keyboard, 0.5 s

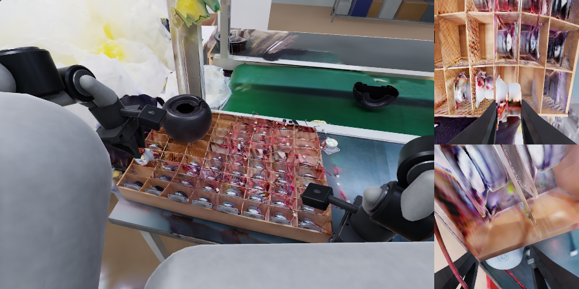R 243 436 146, 0 100 -1, 65 1 76, 49. L -185 363 332, 24 97 -5, -22 1 -98, 22. Base. Camera 459, -1 72 70, 100 1 0

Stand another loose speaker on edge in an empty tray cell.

L> d4 f3 w1 e1 x13
